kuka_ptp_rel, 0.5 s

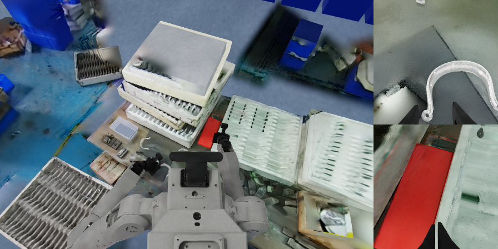R joints 3 -9 7 111 -38 -54 -31, 585 -203 141, 74 1 -67, -11 -99 -14, 3. L joints -20 44 -14 -119 11 42 30, 390 195 61, 38 -48 -79, -78 -63 1, 31. Camera -155 47 1479, 52 -2 -85, 0 -100 3

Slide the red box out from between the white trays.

R: PTP_REL {A1 -14.32, A2 -2.11, A3 5.49, A4 -15.67, A5 -23.22, A6 -0.23, A7 -15.57}
R: GRIP(3.8)
L: PTP_REL {A1 -4.68, A2 3.86, A3 6.14, A4 -5.57, A5 3.90, A6 1.79, A7 0.39}
L: GRIP(32.5)
